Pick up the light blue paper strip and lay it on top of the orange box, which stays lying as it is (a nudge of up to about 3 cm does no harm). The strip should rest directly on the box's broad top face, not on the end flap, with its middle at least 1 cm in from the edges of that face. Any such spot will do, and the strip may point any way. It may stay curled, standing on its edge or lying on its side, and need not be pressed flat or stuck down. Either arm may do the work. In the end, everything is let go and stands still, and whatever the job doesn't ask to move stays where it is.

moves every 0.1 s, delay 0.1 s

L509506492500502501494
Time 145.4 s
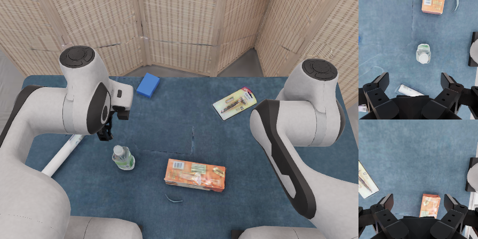C564 R575696331502600496501496400085e571610215 L450693338499600500496500400085e446610219

L517511484501503503494
L527518475501505504488
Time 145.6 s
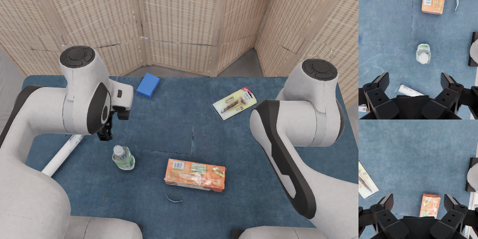C564 R575696331502600496501496400085e571610215 L450694338499600500495500400082e446610219

L533523467501505505494
L535524463502505504494
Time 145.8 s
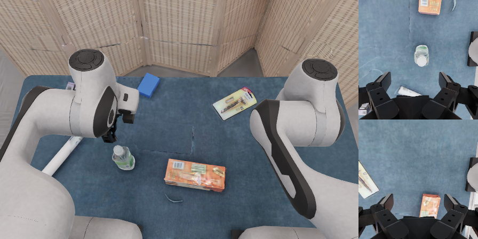C564 R575696331502600496501496400085e571610215 L454696335497600499492499400076e445611218

L535525462504505504494
L533525462504505503494
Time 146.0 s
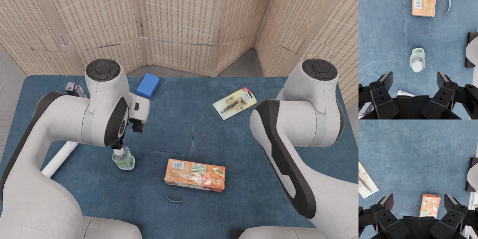C564 R575696331502600496501496400085e571610215 L459699331494600499488498401073e445612215

L532526463504504504494
L523520472504502502500
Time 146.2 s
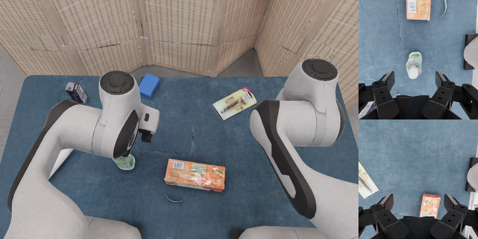C564 R575696331502600496501496400085e571610215 L464702326492600499485498401067e443614212

L523521473504503503495
L524522473504504503495
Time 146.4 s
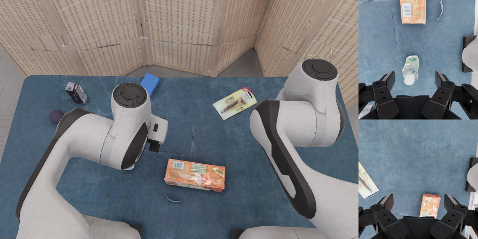C564 R575696331502600496501496400085e571610215 L468705322489599501483499402067e442616209

L528525470504505503495
L521521476503503502500
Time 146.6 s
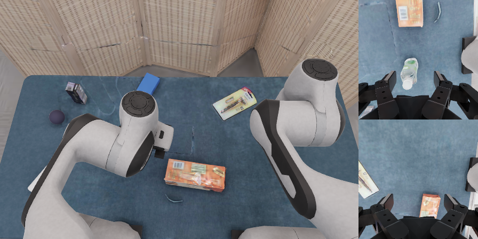C564 R575696331502600496501496400085e571610215 L472707319488599501480499402062e441617207

L521522475503503503494
L522524474503503503494
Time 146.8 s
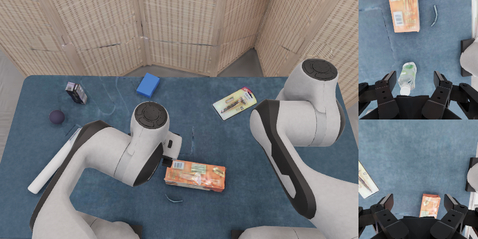C564 R575696331502600496501496400085e571610215 L476710315486599502477499403062e439618207

L526528471504505503494
L520523477503503503500
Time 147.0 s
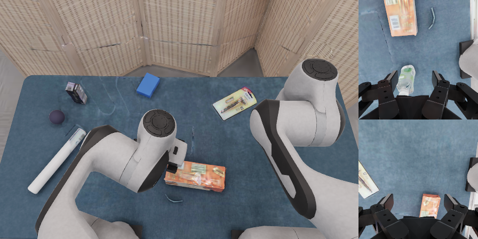C564 R575696331502600496501496400085e571610215 L479713312484599503475499403056e438619206

L519525477503504503494
L520527477503503503494
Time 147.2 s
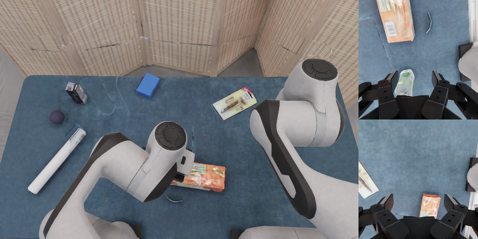C564 R575696331502600496501496400085e571610215 L483716309482598505472500404056e436619206

L524532474502504503494
L519527479501503503500
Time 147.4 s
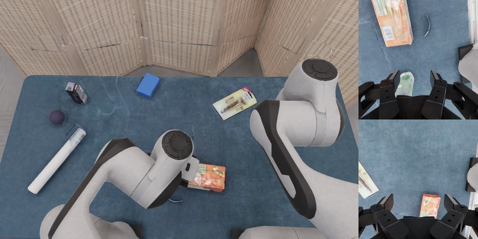C564 R575696331502600496501496400085e571610215 L486719306481598507470501405050e435619206

L519532479500503503500
L520535479499503503500
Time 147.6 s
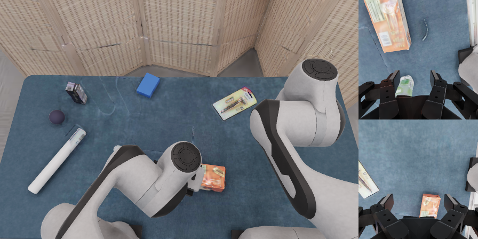C564 R575696331502600496501496400085e571610215 L489722303479597509467502406050e435619207

L524541476499503503500
L518535479499502503500
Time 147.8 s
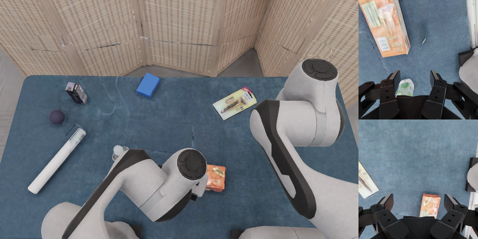C564 R575696331502600496501496400085e571610215 L492726301478597511465502406050e435617209

L517538479498502503500e525481526
L516542479498501503500e531480530
